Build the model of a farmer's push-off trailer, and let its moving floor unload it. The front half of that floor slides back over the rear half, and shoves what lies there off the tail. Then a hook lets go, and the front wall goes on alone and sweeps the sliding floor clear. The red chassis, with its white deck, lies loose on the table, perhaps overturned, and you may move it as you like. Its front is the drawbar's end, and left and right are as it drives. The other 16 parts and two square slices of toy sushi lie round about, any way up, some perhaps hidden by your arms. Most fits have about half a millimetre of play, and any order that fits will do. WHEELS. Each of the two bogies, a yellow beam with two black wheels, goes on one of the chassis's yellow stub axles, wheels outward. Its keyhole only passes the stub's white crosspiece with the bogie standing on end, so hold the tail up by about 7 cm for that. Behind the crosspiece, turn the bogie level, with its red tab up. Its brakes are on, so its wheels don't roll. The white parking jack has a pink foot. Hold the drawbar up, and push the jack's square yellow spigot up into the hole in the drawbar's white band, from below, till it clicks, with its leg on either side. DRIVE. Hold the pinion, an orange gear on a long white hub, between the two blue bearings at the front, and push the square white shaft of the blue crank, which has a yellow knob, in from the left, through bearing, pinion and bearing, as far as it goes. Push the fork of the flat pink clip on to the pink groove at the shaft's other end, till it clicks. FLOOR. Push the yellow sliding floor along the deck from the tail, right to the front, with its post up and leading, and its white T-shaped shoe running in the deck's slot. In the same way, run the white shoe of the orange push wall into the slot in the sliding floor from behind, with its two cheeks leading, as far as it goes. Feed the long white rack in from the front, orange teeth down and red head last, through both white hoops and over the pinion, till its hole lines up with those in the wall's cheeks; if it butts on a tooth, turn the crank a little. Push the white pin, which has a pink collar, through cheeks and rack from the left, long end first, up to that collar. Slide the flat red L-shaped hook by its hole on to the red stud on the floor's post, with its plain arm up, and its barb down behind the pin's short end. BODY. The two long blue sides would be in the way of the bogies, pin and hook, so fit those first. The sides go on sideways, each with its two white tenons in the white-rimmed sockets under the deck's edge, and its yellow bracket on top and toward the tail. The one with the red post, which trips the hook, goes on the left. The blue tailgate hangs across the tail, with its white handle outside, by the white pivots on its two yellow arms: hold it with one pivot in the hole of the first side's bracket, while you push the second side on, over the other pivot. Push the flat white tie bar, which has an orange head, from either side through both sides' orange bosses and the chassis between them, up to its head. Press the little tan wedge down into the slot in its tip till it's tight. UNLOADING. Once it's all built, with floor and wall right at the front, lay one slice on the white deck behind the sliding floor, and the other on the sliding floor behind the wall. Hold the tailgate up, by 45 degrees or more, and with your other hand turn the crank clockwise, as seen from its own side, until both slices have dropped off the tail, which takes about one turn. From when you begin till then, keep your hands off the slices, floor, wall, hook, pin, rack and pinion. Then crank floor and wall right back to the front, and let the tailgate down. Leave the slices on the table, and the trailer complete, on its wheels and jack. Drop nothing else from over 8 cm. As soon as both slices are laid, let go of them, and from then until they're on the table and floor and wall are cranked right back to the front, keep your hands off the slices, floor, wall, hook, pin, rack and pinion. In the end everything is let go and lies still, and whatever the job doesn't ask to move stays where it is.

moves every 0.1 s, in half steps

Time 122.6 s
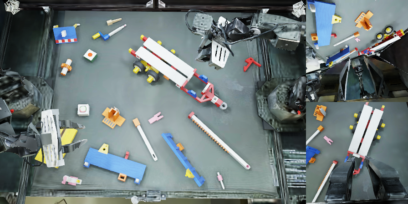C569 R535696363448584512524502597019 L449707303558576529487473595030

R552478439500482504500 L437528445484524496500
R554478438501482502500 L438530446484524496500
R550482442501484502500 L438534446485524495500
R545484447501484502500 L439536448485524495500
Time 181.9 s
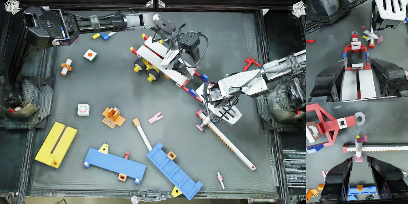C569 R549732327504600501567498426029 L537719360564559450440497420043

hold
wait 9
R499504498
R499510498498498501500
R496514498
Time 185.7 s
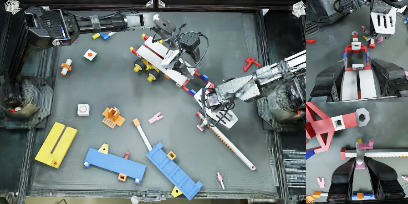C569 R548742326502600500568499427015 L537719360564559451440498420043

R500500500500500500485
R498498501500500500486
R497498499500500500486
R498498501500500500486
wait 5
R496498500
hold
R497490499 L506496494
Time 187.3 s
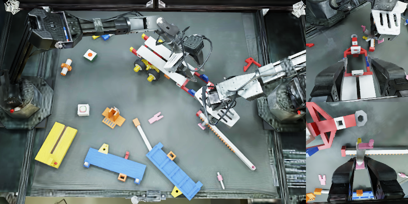C569 R548737326504600501569498427014 L540720357564559450439498420043

R493462504513496487490 L518532487
R494476501512496488490 L511522498
R496488500518494483490 L505510501
R493496504522494475490
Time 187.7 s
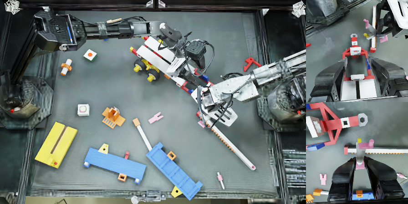C569 R548733327514599510571497429014 L541723356563559450440498420043

R493498504526492470490
R493498504527490467490
R491498505529490466490
R491498505530490468490
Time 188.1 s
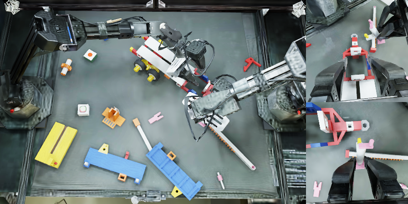C569 R547734328533591526574492433014 L542723356564559450440498420043

R491498505530490468490
R492498507530492468490
R492498507530492468490
R491496505530490468490
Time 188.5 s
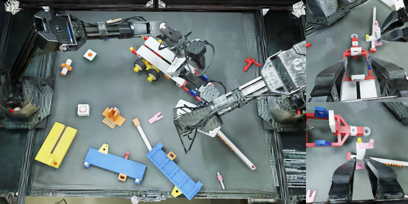C569 R546734329548576543576488436014 L542723356564559450440498420043

R493498509530490468490
R493500511530490468490
R493500511530490468490
R492500510530490468490
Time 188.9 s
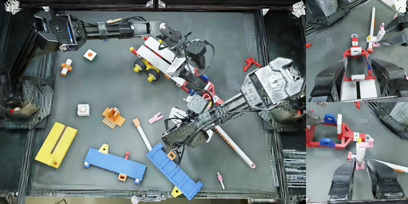C569 R545734330559556559577482439014 L542723356564559450440498420043

R495500508520494479490
R497500507509498492490
R498498504
R497498502
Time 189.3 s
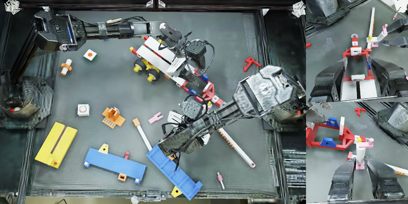C569 R545735331561548563577481440014 L542723356564559450440498420043

R498498504
R498498504
R498498504
R498498504
R498498504
R498498504
R498498504
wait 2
L503502498
L509506495502500499500
L510506497
L510508494
L511508491502500499500
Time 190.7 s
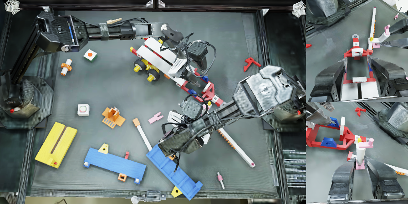C569 R545735331561548563578481440014 L543724355564559451440498420043

L509508492
L508508490
L508512490
L509508492
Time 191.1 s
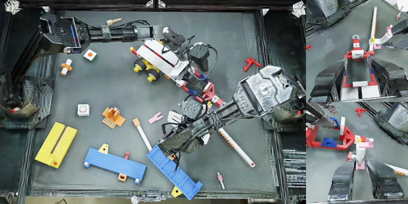C569 R545735331561548563578481440014 L545726354564559451440499420043

L510508489
L510508489
L508506490
L510506489
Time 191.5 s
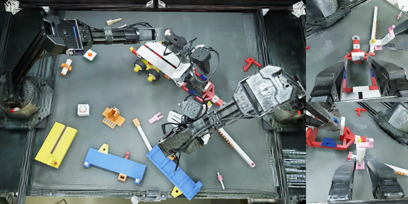C569 R545735331561548563578481440014 L546728353564559451440500420043

L511508491
L509508492
L505504492
L502500496
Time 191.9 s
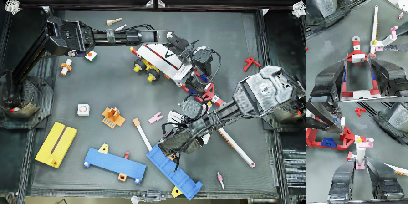C569 R545735331561548563578481440014 L548729352564559451440500420043

hold
hold
hold
hold
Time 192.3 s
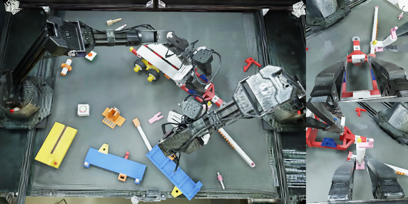C569 R545735331561548563578481440014 L548729352564559451440499420043

hold
hold
hold
hold
L499500503502498499460
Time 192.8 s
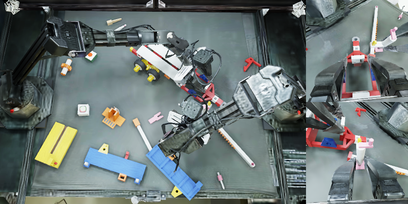C569 R545735331561548563578481440014 L548729352564559452440499420036

L499500503502498499460
L497502499500500500471
L497502499500500500472
L497502499500500500472
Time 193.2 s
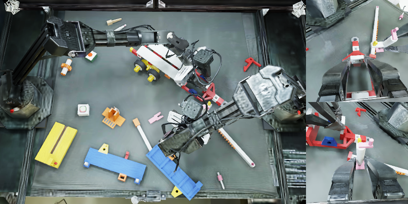C569 R544735331561548563578481440014 L548729352565559452441500420028

L498500501500500500472
hold
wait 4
L495486503494500494490
L492468507490500487490
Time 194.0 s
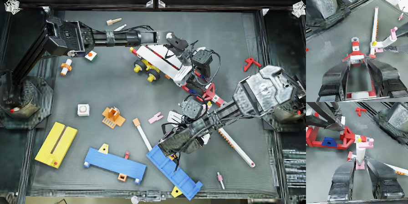C569 R544735331561548563578481440014 L548729351566557451440500420028

L490452511485500483490
L491440517482498481490
L489434525482496481490
L488432526482496481490
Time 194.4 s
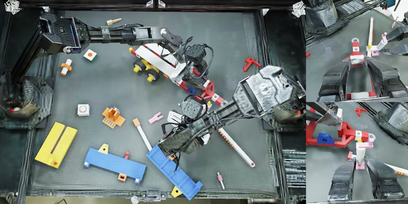C569 R544735331561548563578481440014 L545723351570547445439499421028

L487434529480496479490
L486432534480494479490
L491450528486494485490
L497464525490494492490
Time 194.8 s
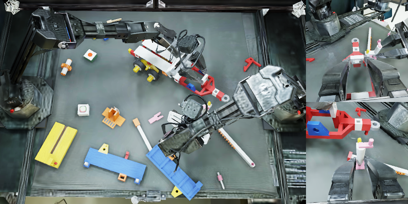C569 R544735331561548563578481440014 L543716353574536443439499421028

L501474521495496496490
L500478519496496498490
L500480519496496498490
L501480521496496498490
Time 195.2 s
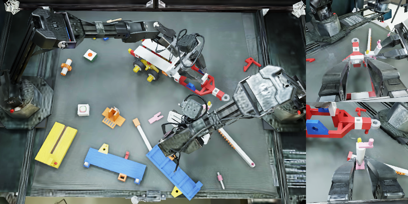C569 R544735331561548563578481440014 L543715354574535442439498421028

L501482518
L502486515
L502490508
L502492503
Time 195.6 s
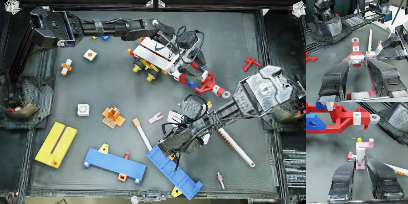C569 R544735331561548563578481440014 L543714355575534443440497420028

L503494501
L504494502
L503494501
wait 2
R502490503
R501480506
R506474515
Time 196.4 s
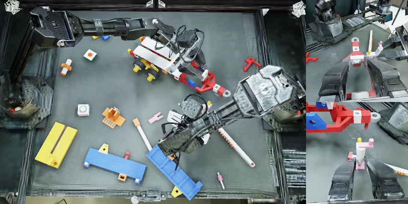C569 R544734331561548563578481440014 L543714356575534443441497420028

R512470521
R518484522
R517500520500498500490
R515506517
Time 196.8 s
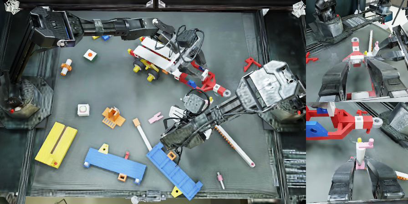C569 R546734335560549563578482440014 L543714356575534443441497420028

R514506515
R511504510
R512504512500502500490
R514506515
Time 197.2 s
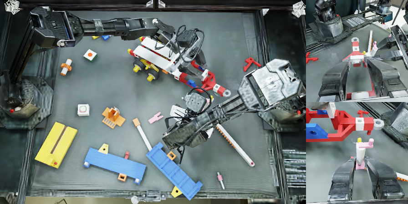C569 R547734336559549564579482441014 L543714356575534443441497420028

R516506519
R517506520
R516508519
R514506512
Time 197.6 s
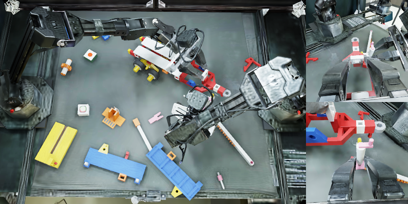C569 R548734338558550564579483442014 L543714356575534443441497420028

R511506510
R510506508
R510506508
R510506508
R510506508
R510506508
R510508508
R509506507
R510502508498504497490 L497496502499500498490
R511496510495504496490 L496490505497500495490
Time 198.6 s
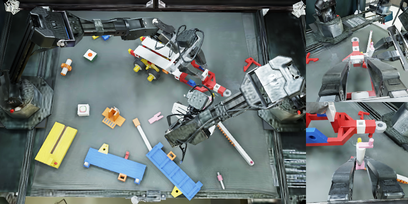C569 R548734338558550564579482441014 L543713356575533443440498420028

R513492513493504492490 L493488504494500494490
R513488511493504492490 L491488505492498495490
R514484508495502491490 L490494506492498498490
R513480506496502493490 L489496504492498498490
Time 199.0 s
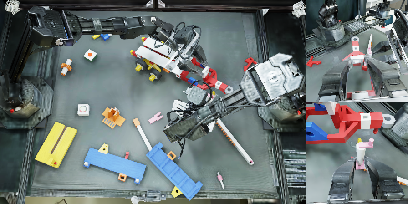C569 R549733340561550561578477441014 L543710357577528443441500420028

R511482503 L489502502493500500490
R508484502 L490506503
R507486500 L492508498
R507488500 L493510500
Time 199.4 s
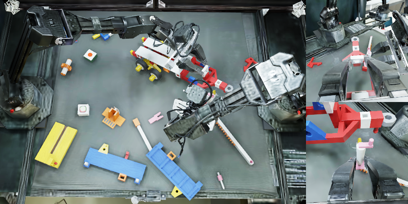C569 R549733340562549561577476441014 L543709357577527443441499420028

R507488500 L493510500
R507488500 L493510500
R505492501 L496510500
R504494500 L497510499
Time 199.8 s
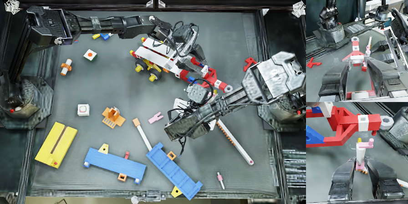C569 R550731340562549561577476441014 L542709357577526442440499420028

L497510499
L497512499
L498508501
L498508501
L498508501
L498508501
L499508503
L500508504
L499504503
L501504502
L501506502
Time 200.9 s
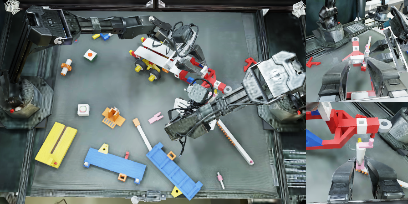C569 R550731340562549561577475441014 L542709357577526442440498420028

hold
L501504502
L500506504
L501504502
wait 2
R505502501499500498490 L501504502
R509502504500500496490 L501504502
R511502503 L500504500
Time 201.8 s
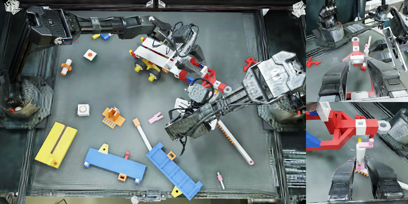C569 R551731340563548561577474441014 L542709357577527442440498420028

R508498505500500496490
R505492504
R501486506
R499484505
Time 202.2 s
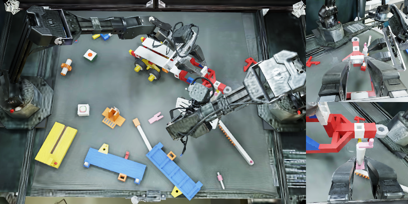C569 R552730341564547561576473441014 L542709357577527442440498420028

R499488505
R498492504
R498496504
R497498502
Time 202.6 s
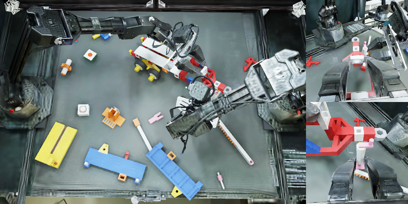C569 R552729341564547561576473441014 L542709357577527442440498420028

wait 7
R499504498
R498510497
R499510498499498503490
R499516498
R502518496
R505518497503498501490
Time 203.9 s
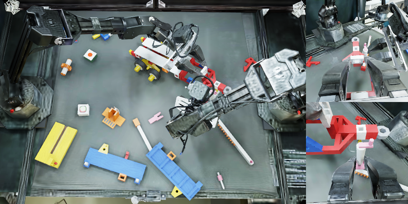C569 R551730341562549561577474442014 L542709357577527442440498420028

R503510498
R505504501
R504498500
R504492500
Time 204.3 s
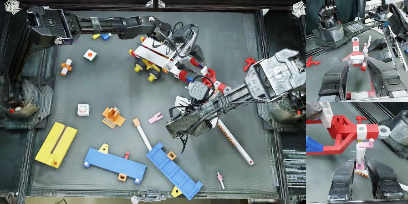C569 R551730341562549561577475442014 L542709357577527442440498420028

R503492501
R503496501
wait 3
R502504496
R504510495
R504512495499498498490
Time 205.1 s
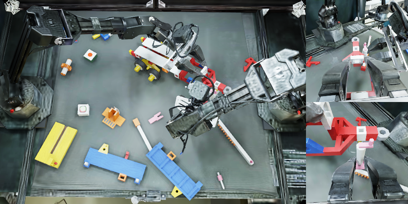C569 R551729342562549561577475442014 L542709357577527442440498420028

R506516494
R509518492
R509516492
R509510495
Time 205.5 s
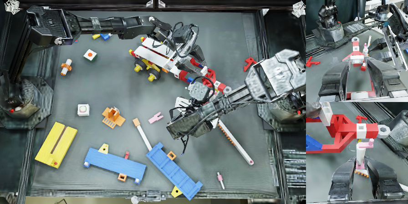C569 R551730341561550561578474443014 L542709357577527442440498420028

R507504500
R507502500
R505498501
R503494501
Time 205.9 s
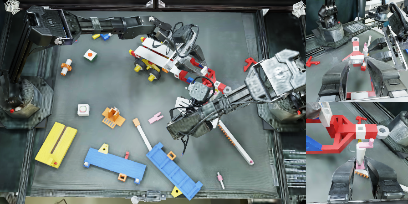C569 R551730341562549562578474442014 L542709357577527442440498420028

R503494501
R503496501
hold
hold
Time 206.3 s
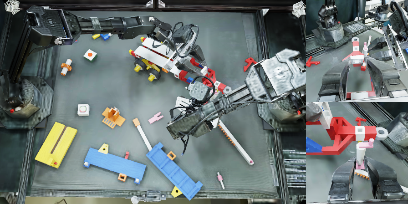C569 R551729341562548562577474442014 L542709357577527442440498420028

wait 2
R500500500
R498496501
R499496503
R498494501
R498494501
R497492502
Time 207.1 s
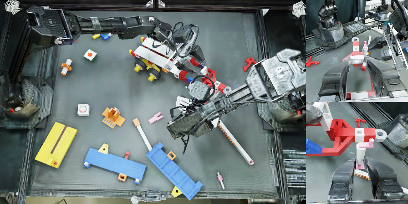C569 R552728341562548562578474443014 L542709357577527442440498420028

R497492502
R495492503
R495490503
R494486501
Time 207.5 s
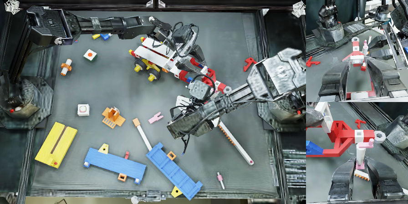C569 R551727341562548562578473443014 L542709357577526442441497420028

R493486504
R493486504
R496484505
R494482506
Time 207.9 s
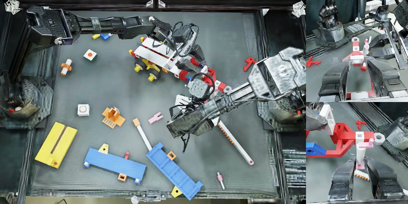C569 R551725342562548563578473444014 L542709357577526442441497419028

R495486503
R497488502
R497488502
R497490502
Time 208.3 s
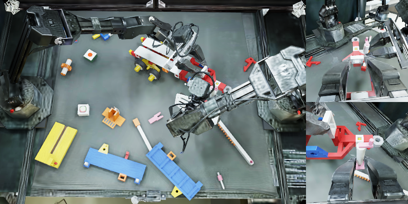C569 R550723342562548563578473444014 L542709357577526442441497419028

R498490504
R498490504
R498492504
R499494503
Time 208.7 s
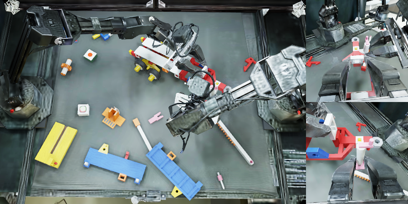C569 R550722342562548563578473444014 L542709357577526442441498419028

R499496503
R499496503
R499496503
R498496501
R498496501
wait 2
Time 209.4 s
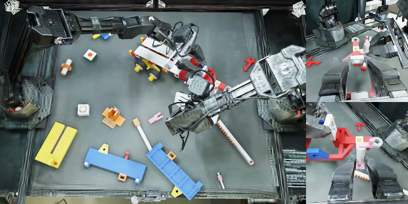C569 R550722343562548562577473443014 L542709357577526442441497419028

hold
R501500502
R502502503500502500490
R502500503
R502498503
R500496504
R500496504
R501496502
R499496503
hold
L498504497
L500504496
L500504496
L498506497
L500502496
L498506497
L499506494
L498506497
R504504502 L498506497
R509504507499502498490 L499506494
R509506507 L499506494
R508506505499502498514 L499506494
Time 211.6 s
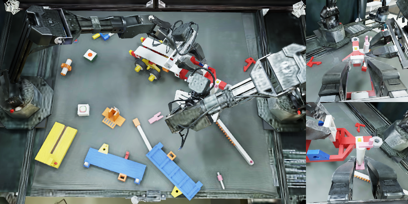C569 R550721343563548561577473442015 L542708358578526442441497419028

R508506505499502498508 L499504494
R508506505501502497505 L499506494
R507514500 L500502496
R506514499
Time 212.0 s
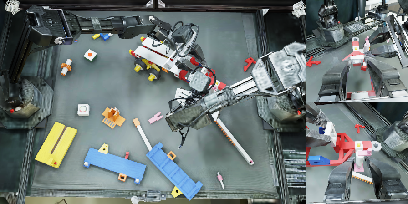C569 R551720344563548561576474441022 L542709357577527442440498420028

R503514498
R503512498
R502510499
R501508497
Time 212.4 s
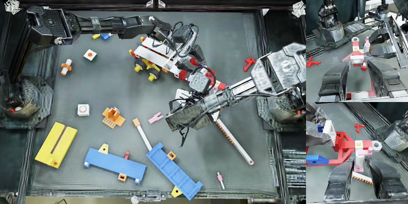C569 R551721344564548560576473441022 L542709357577527442440498420028

R502504499
hold
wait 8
R490492492
R484488484
